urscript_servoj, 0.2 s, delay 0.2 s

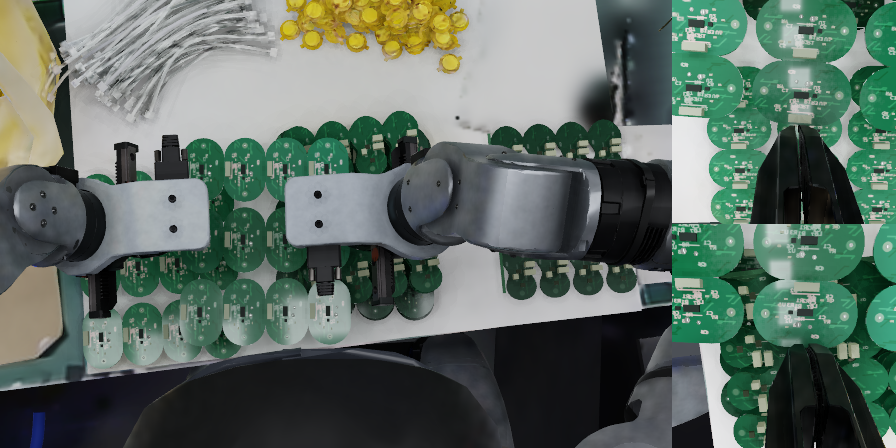R joints -62 -45 58 -33 50 76 21, 188 -23 60, -2 39 -92, 100 -2 -3, 0. L joints -72 85 -84 -34 -41 34 -36, 194 121 67, 1 -40 -92, -100 -1 -1, 0. Camera 100 -2 726, 15 -1 -99, -6 -100 0
servoj([-1.0739, -0.7775, 1.0069, -0.5739, 0.8769, 1.3232, 0.3582]) # right
rq_move(255) # right
servoj([-1.2503, 1.4787, -1.4583, -0.5942, -0.7215, 0.5951, -0.6279]) # left
rq_move(255) # left

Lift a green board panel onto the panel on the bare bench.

servoj([-1.1109, -0.5987, 0.9844, -0.5096, 0.9019, 1.4113, 0.2852]) # right
servoj([-1.1910, 1.5935, -1.4874, -0.5437, -0.6525, 0.4142, -0.6958]) # left
